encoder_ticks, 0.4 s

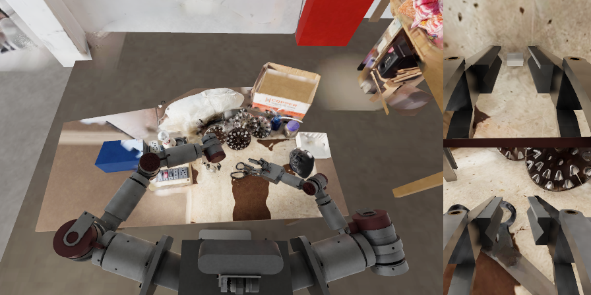R joints 107 -71 -101 -92 52 50 -31, 427 -113 59, 52 66 -54, 79 -62 0, 27. L joints 5 99 15 -41 -100 74 -43, 410 87 17, -1 0 -100, -38 -92 0, 29. Camera -2 38 1191, 42 0 -91, 0 -100 1
3261,1239,901,999,2638,2622,1701,27,2102,3180,2219,1582,906,2889,1555,29

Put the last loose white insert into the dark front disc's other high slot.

3261,1239,901,999,2638,2622,1701,27,2100,3187,2241,1592,888,2882,1557,24
